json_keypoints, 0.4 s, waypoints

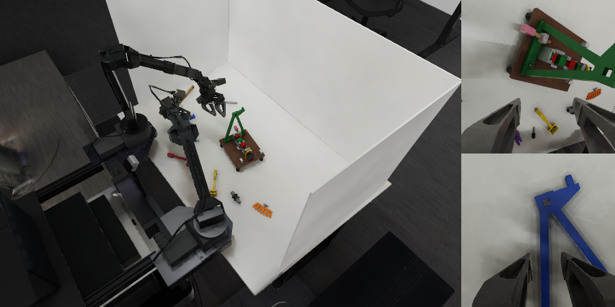R 216 289 53, 28 20 -94, 57 -82 0, 29. L 322 95 196, 19 -46 -87, 20 -85 49, 54. Camera -222 -696 1231, 36 46 -81, 79 -61 0
{"right": {"points": [183.0, 265.4, 166.1, 202.0, 309.4, 53.3, 230.2, 269.2, 53.1]}, "left": {"points": [299.0, 149.9, 300.6, 329.1, 63.4, 214.6, 314.5, 126.4, 178.2]}}

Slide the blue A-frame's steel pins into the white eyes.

{"right": {"points": [184.3, 267.2, 165.8, 205.4, 311.7, 53.6, 233.6, 271.8, 53.7]}, "left": {"points": [270.9, 118.9, 288.5, 286.5, 25.3, 206.1, 310.1, 88.1, 173.1]}}
